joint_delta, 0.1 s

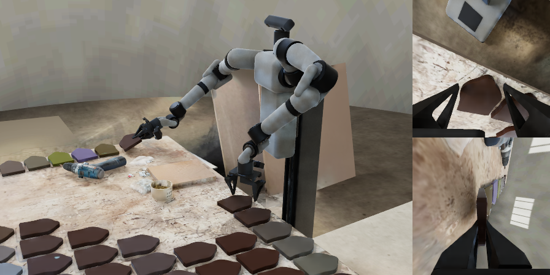R joints -5 72 -28 -98 -27 3 8, 500 -392 52, 90 8 -43, 43 5 90, 11. L joints -55 80 -94 -121 -46 -5 -46, 239 248 21, 0 1 -100, -58 81 1, 89. Camera 914 1700 824, -32 -88 -34, -94 34 0

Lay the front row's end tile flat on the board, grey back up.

R535468551511470489487489 L512488501511495507506501
